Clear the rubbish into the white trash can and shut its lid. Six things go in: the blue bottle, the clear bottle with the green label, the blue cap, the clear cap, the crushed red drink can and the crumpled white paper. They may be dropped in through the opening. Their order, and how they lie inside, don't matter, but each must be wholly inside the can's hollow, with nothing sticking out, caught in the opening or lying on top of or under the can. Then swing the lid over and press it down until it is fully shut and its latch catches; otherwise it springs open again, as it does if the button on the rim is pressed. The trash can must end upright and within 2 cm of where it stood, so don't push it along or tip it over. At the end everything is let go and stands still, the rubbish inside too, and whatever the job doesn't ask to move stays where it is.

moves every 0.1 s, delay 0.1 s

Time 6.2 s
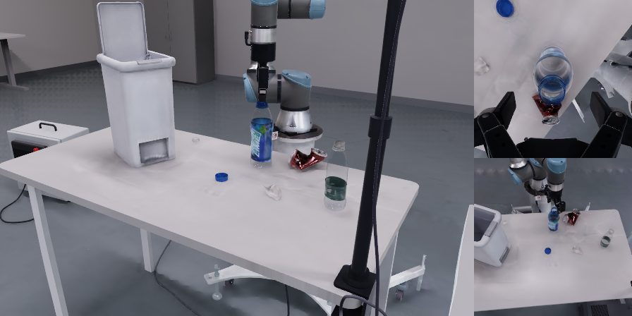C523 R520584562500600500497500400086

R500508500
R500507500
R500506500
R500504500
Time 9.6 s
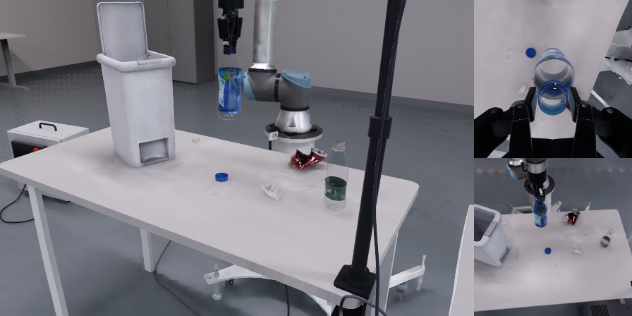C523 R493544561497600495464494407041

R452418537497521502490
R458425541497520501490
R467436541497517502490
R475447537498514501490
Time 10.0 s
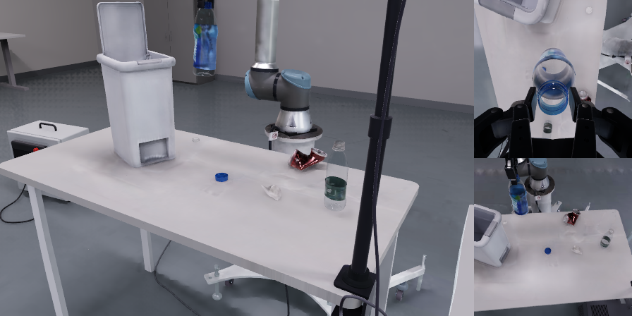C523 R477514574493599492441490420041

R483462530499511501490
R489477519499507500490
R495491509500503500490
R498499502
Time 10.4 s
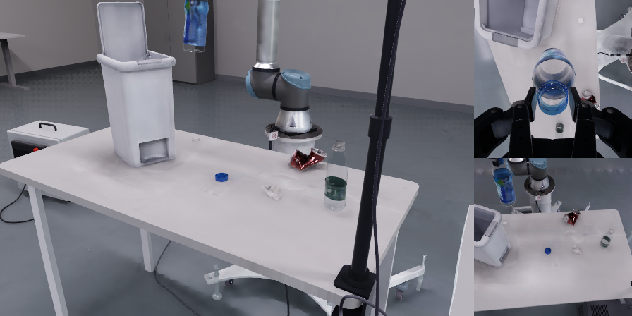C523 R471501584491599491432487428041

hold
hold
hold
R488499497499504501490
R457494494498515502490
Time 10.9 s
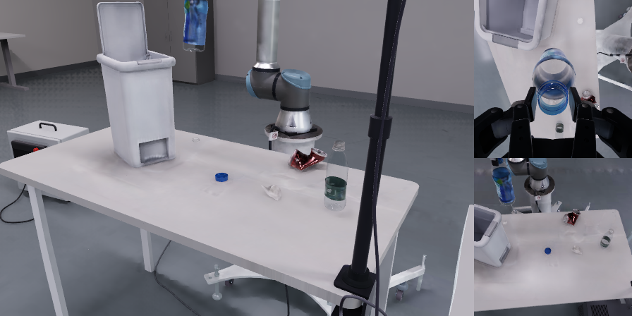C523 R471501585491599492432488428041

R418490494496528503490
R392491500494536503490
R392497509494535503490
R421500512496525502490
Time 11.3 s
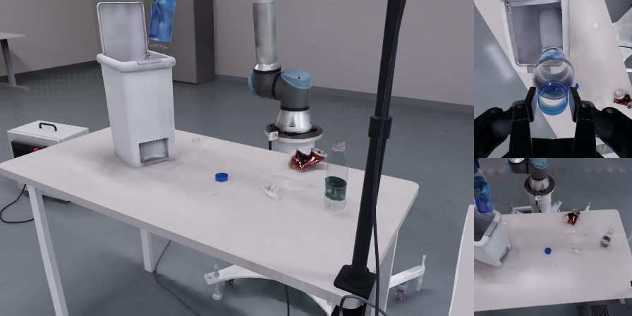C523 R442498584485598490412482455041

R461501508499512501490
R490501503500503501490
hold
hold
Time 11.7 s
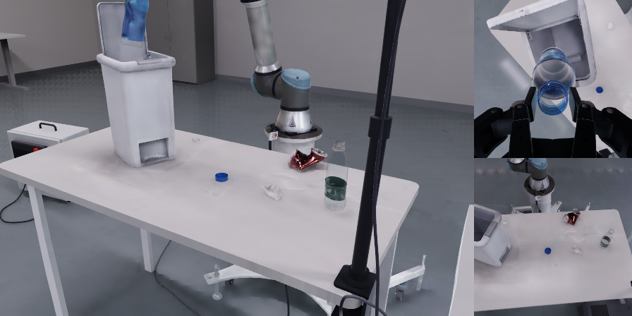C523 R427498587481598491407480470041

hold
hold
R494514496501500499490
R479551490505501496490
R464598486510501493490
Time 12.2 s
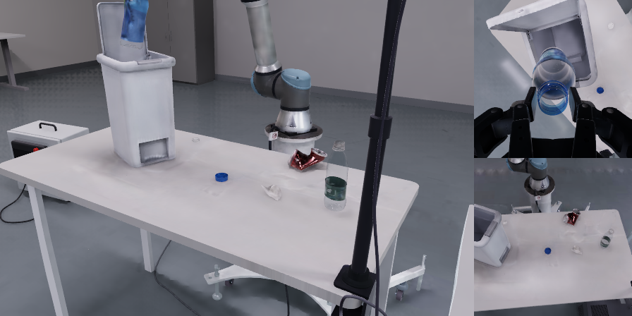C523 R426501586482598492407480470041

R459631490514501491490
R468631498513500491490
R481597503509501493490
R492547503504500496490
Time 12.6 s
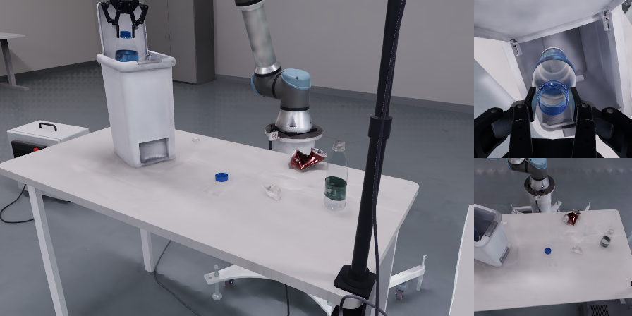C523 R414543583492599506405495469041

R497513501
R499501501
R499502501
R499502501
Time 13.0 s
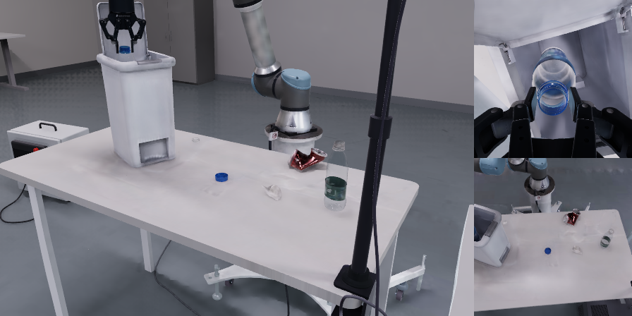C523 R413550583494599509405497469041

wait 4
R500498500500500500519
R500495500500500500519
R500495500500500500519
R500497500500500500513
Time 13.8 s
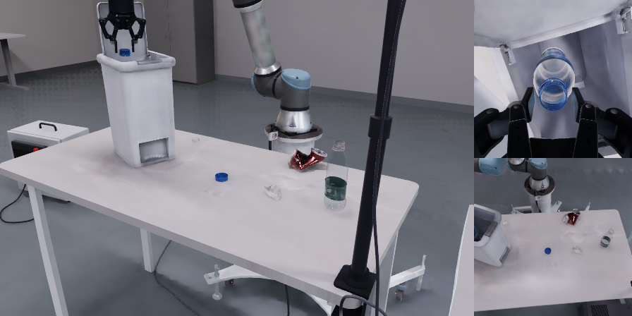C523 R413550583494599509405497469052

hold
hold
hold
R512499489500497500500
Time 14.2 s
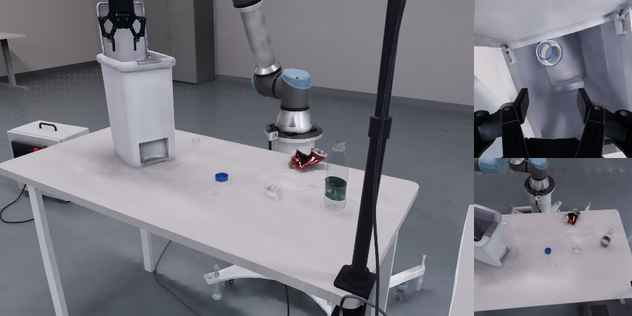C523 R413549583495599509405497469060

R543499462500486499500
R585500431499473499500
R619500416498462498500
R585500445498474499500
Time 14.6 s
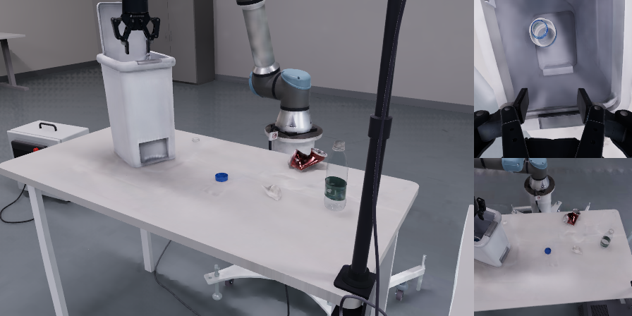C523 R431550568494600507413499450060

R586501456499474498500
R581504466499476498500
R586504467499475498500
R540501487499489500500
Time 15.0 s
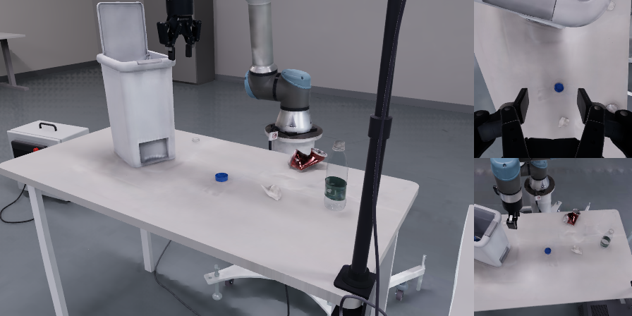C523 R464551550495600504436500423060

R511499497
hold
hold
hold
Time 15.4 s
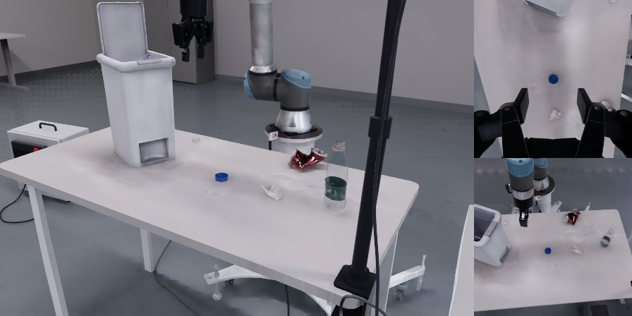C523 R470551548495600503440499420060

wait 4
R507504490500497499500
R527515464500490499500
R559531430500481498500
R595546403500472498500
R571535433500480498500
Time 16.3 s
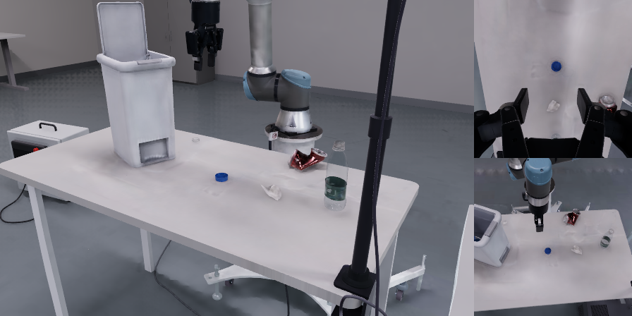C523 R483558532495600502453499412060

R590540432500477498500
R614548432500474498500
R604542440500476498500
R604542456500478498500
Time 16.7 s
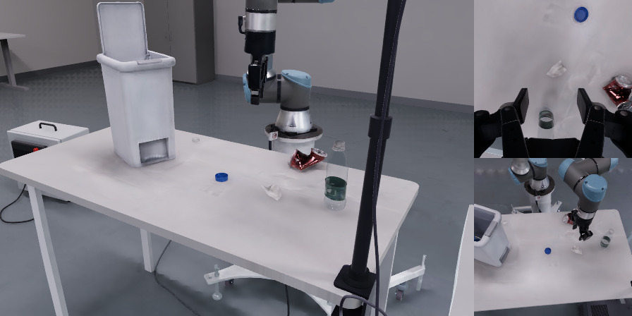C523 R520573505498600500483500401060

R608542465500478498500
R596537470500480499500
R573528484501485499500
R547519492501491500500
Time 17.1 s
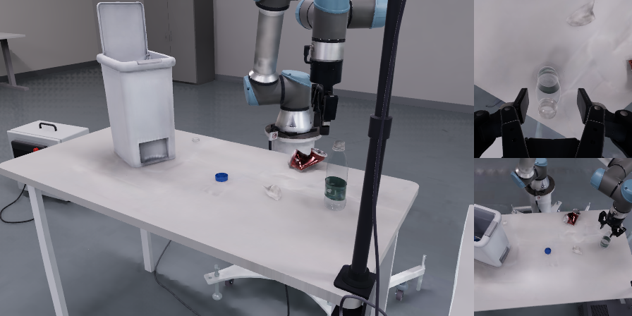C523 R554586493499600500508500400060

R540516493501492499500
R509505498
hold
hold
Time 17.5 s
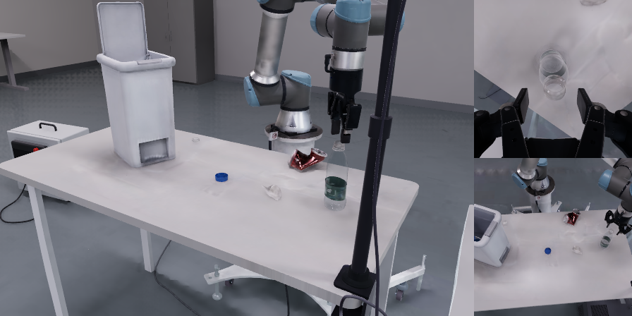C523 R565590491500600500516500401060

hold
R499505500
R500508500
R500510500
R500509500
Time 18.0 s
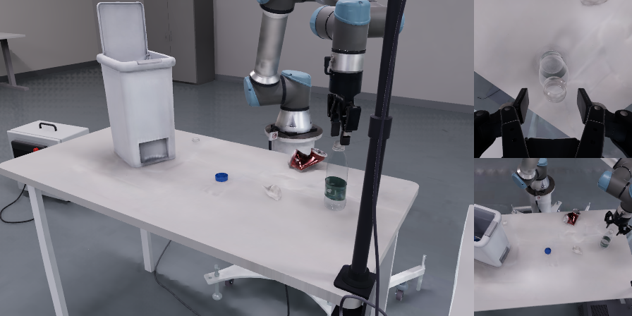C523 R565592491500600500516500401060

R500508500
R500507500
R500507500
R500506500
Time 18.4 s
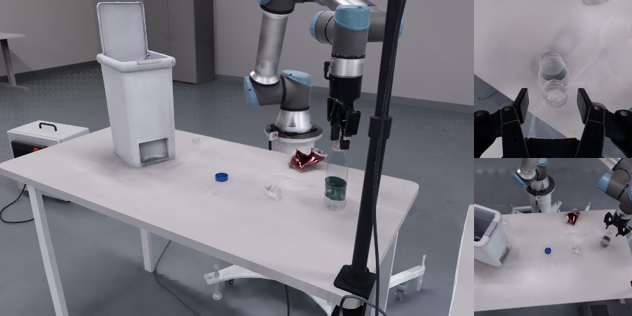C523 R565594491500600500516500401060

R500505500
R500505500
R500505500
R500505500
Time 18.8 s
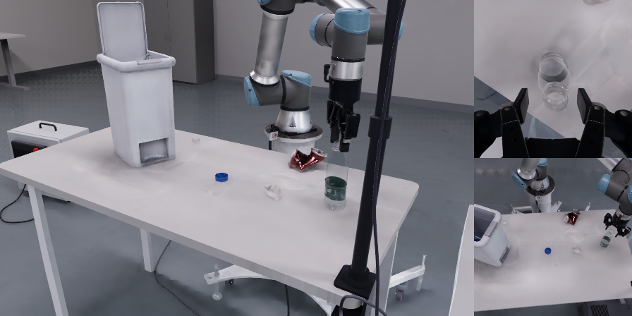C523 R565596491500600500516500401060

R500503500500500500460
R500503500500500500460
R500502500500500500460
R500501500500500500460
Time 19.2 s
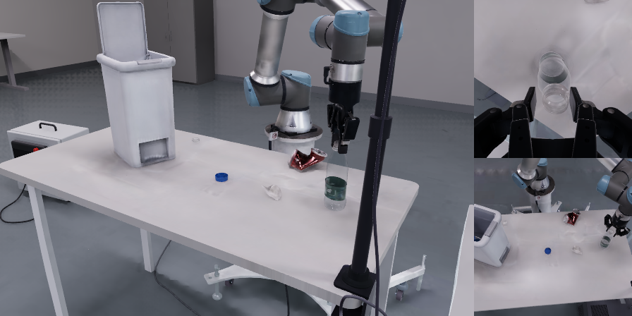C523 R565597491500600500516500401035

R500501501500500500473
R500501501500500500474
R500495501500500500475
R500490500500500501475
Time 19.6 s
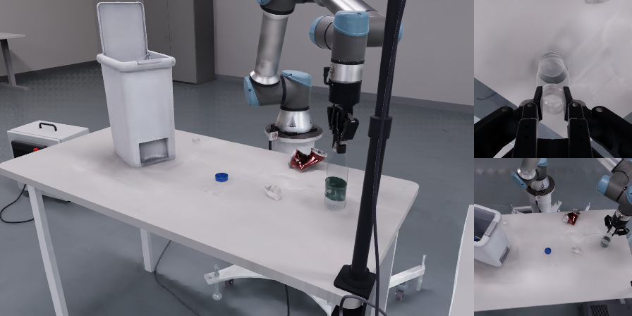C523 R565597491500600500516500401025

R500491500
R500494499
R501498500
R501498500
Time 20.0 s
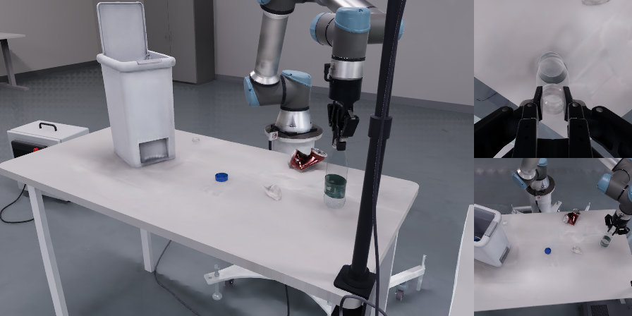C523 R564595491499600500515500401025

R501498500
hold
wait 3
R490493500500503500490
R461473500499510500490
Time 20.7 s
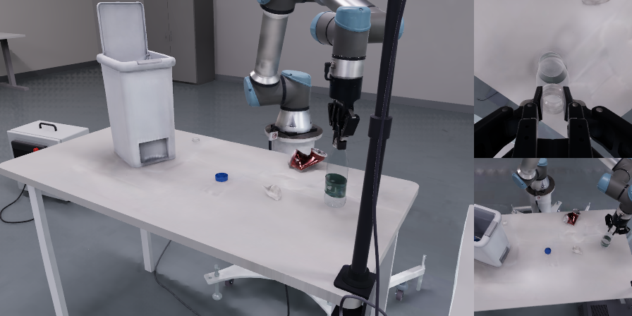C523 R564595491499600500515500401025

R419444504499519500490
R380416516498528500490
R413439515499521500490
R401429532498525501490
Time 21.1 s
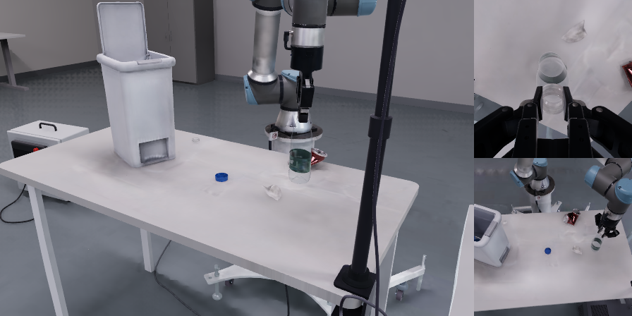C523 R536574494499600499492499400025

R384415556499530501490
R396423551498527501490
R404423569498527500490
R406418590499530501490
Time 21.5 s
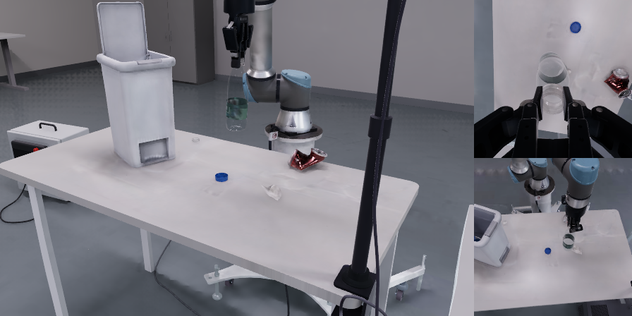C523 R501548511498600497460497408025

R417426581499527501490
R437436584499524501490
R449442588499523501490
R455448577498520501490
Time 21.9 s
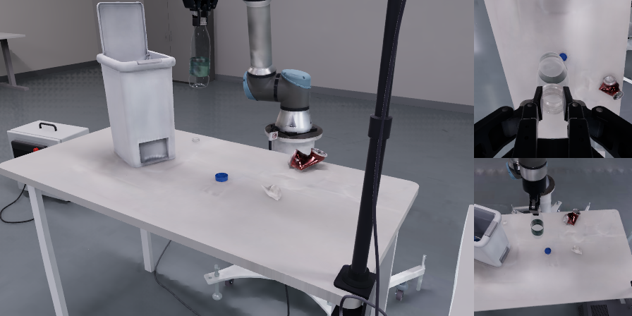C523 R473522541496600497433495426025

R474464558499515501490
R486479538500509500490
R488481533500508500490
R497496508
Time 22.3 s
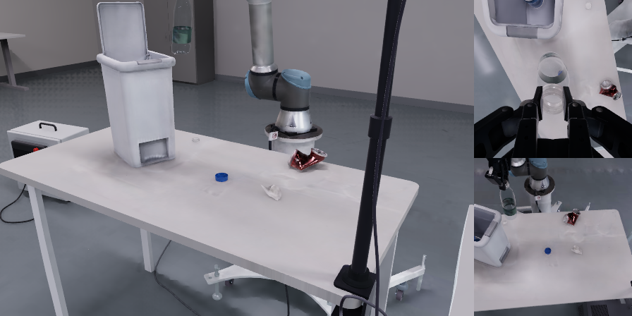C523 R463507563494600497420493440025

hold
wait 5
R490500505
R464499521500501500490
R434498542500502500490
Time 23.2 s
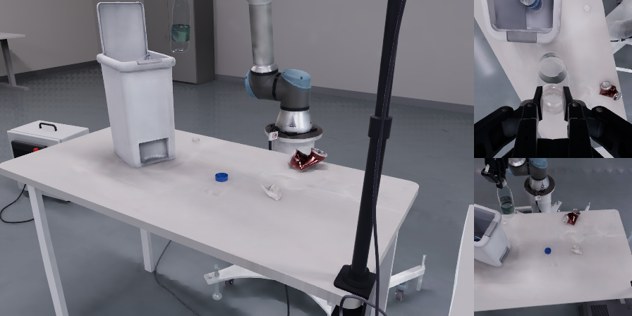C523 R460507565494600497419493441025

R417498560
R422499563500502500490
R446500549
R475500525
